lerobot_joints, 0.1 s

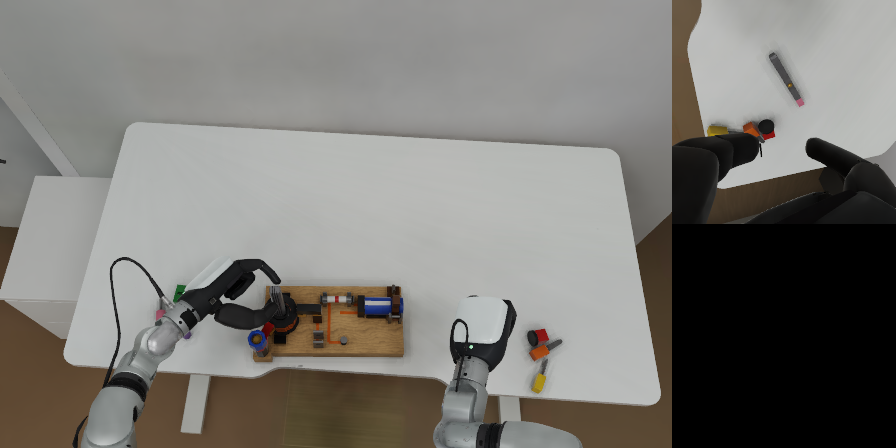R joints -40 -80 89 -51 -26 90 1, 311 -292 171, 31 -40 -87, 95 8 30, 35, tips -10 86 193, -12 138 196, -17 98 120, -37 101 116, -58 103 121. L joints -49 68 -84 28 -49 -35 -12, 376 83 173, 4 -89 -45, 97 -6 22, 33, tips -6 80 199, -5 128 203, 5 92 124, 26 97 121, 46 101 126. Camera -3 -30 1193, 45 0 -89, 0 -100 0
{"right_j1.pos": -40.4, "right_j2.pos": -80.0, "right_j3.pos": 89.3, "right_j4.pos": -50.8, "right_j5.pos": -25.6, "right_j6.pos": 90.2, "right_j7.pos": 1.2, "right_grip.pos": 36, "right_thumb_x.pos": -10.5, "right_thumb_y.pos": 85.8, "right_thumb_z.pos": 192.7, "right_index_x.pos": -12.2, "right_index_y.pos": 138.2, "right_index_z.pos": 196.2, "right_middle_x.pos": -16.9, "right_middle_y.pos": 97.9, "right_middle_z.pos": 120.2, "right_ring_x.pos": -37.5, "right_ring_y.pos": 100.9, "right_ring_z.pos": 116.2, "right_little_x.pos": -57.9, "right_little_y.pos": 102.8, "right_little_z.pos": 120.6, "left_j1.pos": -49.4, "left_j2.pos": 68.1, "left_j3.pos": -84.2, "left_j4.pos": 27.9, "left_j5.pos": -49.0, "left_j6.pos": -34.7, "left_j7.pos": -11.6, "left_grip.pos": 33, "left_thumb_x.pos": -5.9, "left_thumb_y.pos": 79.6, "left_thumb_z.pos": 198.9, "left_index_x.pos": -4.7, "left_index_y.pos": 127.9, "left_index_z.pos": 203.3, "left_middle_x.pos": 5.2, "left_middle_y.pos": 91.9, "left_middle_z.pos": 124.4, "left_ring_x.pos": 25.5, "left_ring_y.pos": 97.4, "left_ring_z.pos": 121.3, "left_little_x.pos": 45.5, "left_little_y.pos": 100.6, "left_little_z.pos": 125.9}

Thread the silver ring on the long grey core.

{"right_j1.pos": -40.4, "right_j2.pos": -80.0, "right_j3.pos": 89.3, "right_j4.pos": -50.8, "right_j5.pos": -25.6, "right_j6.pos": 90.2, "right_j7.pos": 1.2, "right_grip.pos": 42, "right_thumb_x.pos": -10.5, "right_thumb_y.pos": 86.1, "right_thumb_z.pos": 192.6, "right_index_x.pos": -12.1, "right_index_y.pos": 138.0, "right_index_z.pos": 196.1, "right_middle_x.pos": -16.9, "right_middle_y.pos": 97.9, "right_middle_z.pos": 120.2, "right_ring_x.pos": -37.5, "right_ring_y.pos": 100.9, "right_ring_z.pos": 116.2, "right_little_x.pos": -57.9, "right_little_y.pos": 102.8, "right_little_z.pos": 120.5, "left_j1.pos": -49.2, "left_j2.pos": 67.9, "left_j3.pos": -84.1, "left_j4.pos": 28.2, "left_j5.pos": -49.2, "left_j6.pos": -35.5, "left_j7.pos": -11.7, "left_grip.pos": 40, "left_thumb_x.pos": -5.9, "left_thumb_y.pos": 79.7, "left_thumb_z.pos": 198.8, "left_index_x.pos": -4.7, "left_index_y.pos": 127.8, "left_index_z.pos": 203.2, "left_middle_x.pos": 5.2, "left_middle_y.pos": 91.9, "left_middle_z.pos": 124.4, "left_ring_x.pos": 25.5, "left_ring_y.pos": 97.4, "left_ring_z.pos": 121.2, "left_little_x.pos": 45.5, "left_little_y.pos": 100.6, "left_little_z.pos": 125.9}
